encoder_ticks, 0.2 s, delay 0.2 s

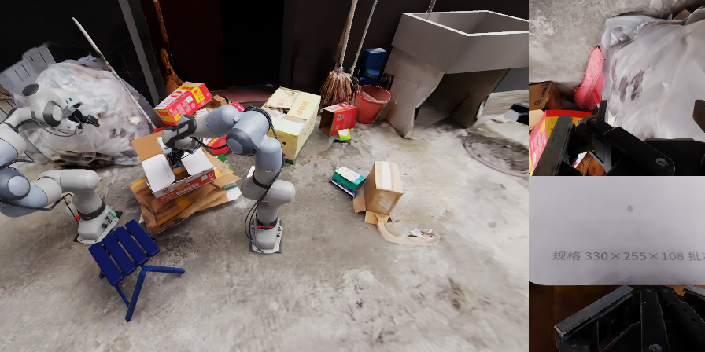R joints -5 -4 69 -130 42 141 86, 202 77 247, -20 45 -87, 81 58 11, 0. L joints 5 -63 7 -158 1 126 8, 351 536 410, 51 -1 -86, -2 100 -2, 88. Camera -719 -481 1163, 70 2 -71, 5 -100 2
1988,2007,2836,563,2527,3656,3031,0,2104,1332,2128,246,2060,3484,2140,88

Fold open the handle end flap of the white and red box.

2002,1903,2830,660,2531,3525,3136,0,2104,1332,2128,246,2060,3484,2140,88
